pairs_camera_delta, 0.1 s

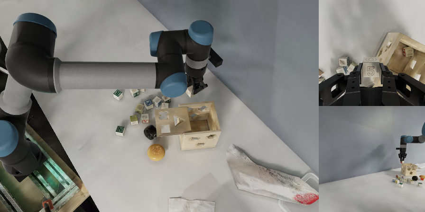R 126 -71 1093, 0 53 85, 53 72 -45, 28. Camera 1089, 0 -53 -85

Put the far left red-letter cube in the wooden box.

position x=+33 y=+52 z=-58 rotation rx=+0.0 ry=-5.7 rz=-8.1 grip=-16
